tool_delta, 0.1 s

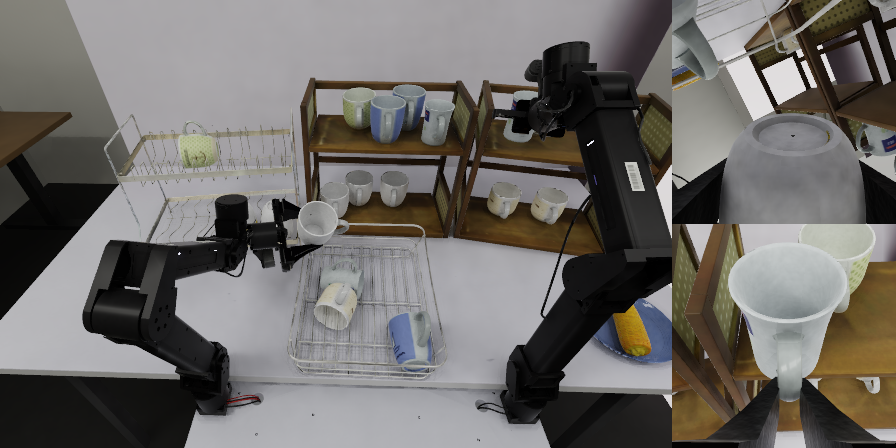R 392 323 691, 21 55 81, 97 1 -25, 13. L -50 531 606, 95 12 28, -20 -42 89, 75. Camera 704, 0 65 76, 100 0 0

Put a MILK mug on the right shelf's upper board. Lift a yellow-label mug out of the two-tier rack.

R500500500500500500487 L494502500500498503460
